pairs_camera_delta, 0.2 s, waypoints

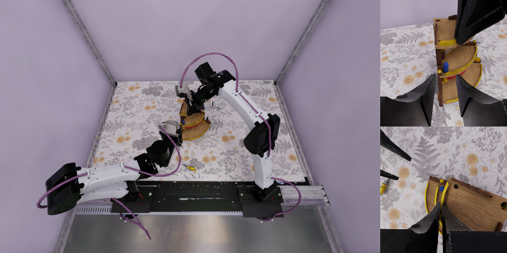R -10 -67 779, -73 45 50, -17 -84 51, 4. L -57 3 751, 28 -81 51, 96 22 -16, 29. Camera 858, -2 -51 -86

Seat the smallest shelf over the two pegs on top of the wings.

R: position x=-2 y=+1 z=+5 rotation rx=+0.4 ry=-0.3 rz=+0.0 grip=-4 | L: position x=+0 y=+0 z=+0 rotation rx=+0.0 ry=+0.1 rz=+0.0 grip=+1
